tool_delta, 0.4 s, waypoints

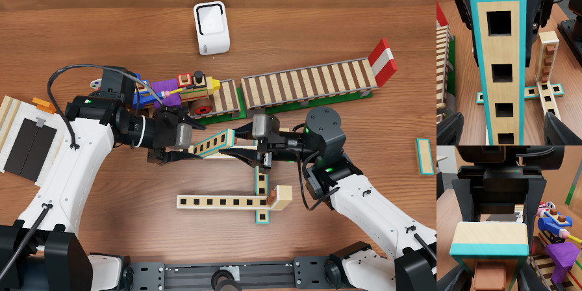R 20 665 225, -99 7 9, 8 -6 99, 31. L -35 682 231, 90 44 -3, -8 10 -99, 57. Camera 910, 1 95 31, 100 -1 0

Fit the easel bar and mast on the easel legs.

R501501500500500500469 L500501523499500497501
